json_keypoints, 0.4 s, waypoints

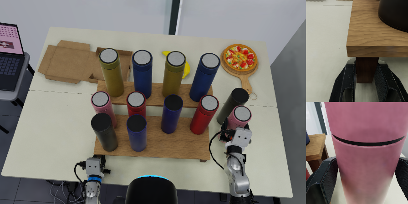R 345 -290 199, 98 -19 -10, -20 -98 -1, 64. L 256 212 26, 96 0 -28, 0 -100 0, 20. Camera -10 11 1029, 45 0 -89, 4 -100 2
{"right": {"points": [227.6, -266.8, 211.4, 352.9, -249.1, 199.5, 336.3, -331.2, 198.3]}, "left": {"points": [141.2, 212.4, 59.2, 256.4, 192.4, 25.8, 256.4, 232.3, 25.8]}}

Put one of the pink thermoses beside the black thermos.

{"right": {"points": [245.9, -266.7, 178.0, 366.3, -281.5, 165.7, 353.7, -322.3, 165.7]}, "left": {"points": [141.1, 212.4, 58.9, 256.4, 202.4, 25.8, 256.4, 222.4, 25.8]}}
